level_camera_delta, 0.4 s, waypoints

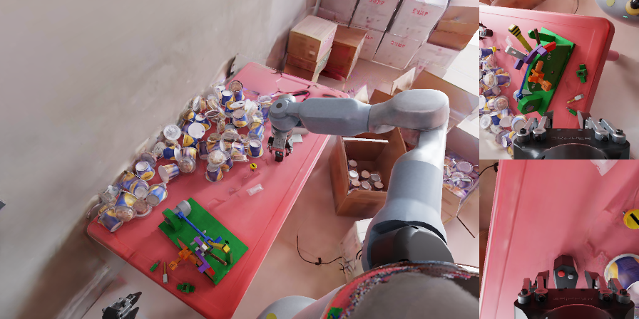R 161 873 685, 8 97 24, -97 1 25, 55. L -239 707 115, 16 77 62, -19 64 -75, 38. Camera 906, 0 80 60, 100 0 0

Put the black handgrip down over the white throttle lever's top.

R502511501500500500501 L500500500500500500501
